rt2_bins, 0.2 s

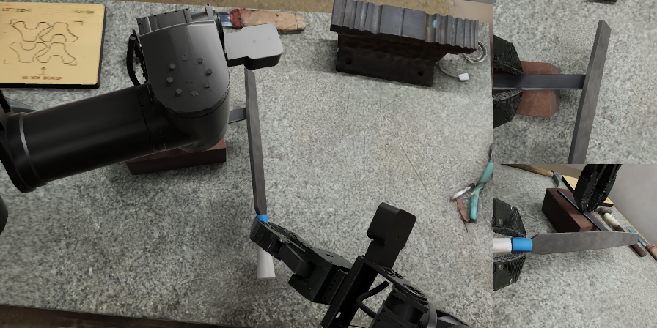R 321 -38 76, 56 58 -58, 1 -71 -70, 19. L 477 83 79, 1 0 -100, -95 -32 -1, 21. Camera 143 1 855, 33 -1 -94, 7 -100 3

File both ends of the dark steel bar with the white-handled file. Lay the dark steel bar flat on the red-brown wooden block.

0 153 131 128 128 128 130 255 127 128 126 128 129 128 255
